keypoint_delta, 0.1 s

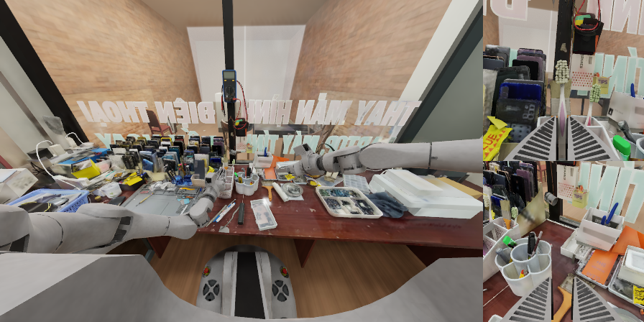R 211 411 616, -42 58 70, 86 0 52, 25. L -116 486 710, 18 0 98, 98 -9 -18, 11. Base. Camera 618, 0 50 86, 100 0 0

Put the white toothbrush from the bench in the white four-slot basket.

R500500500496500498504500502 L501503499495501501505500499 B500500500
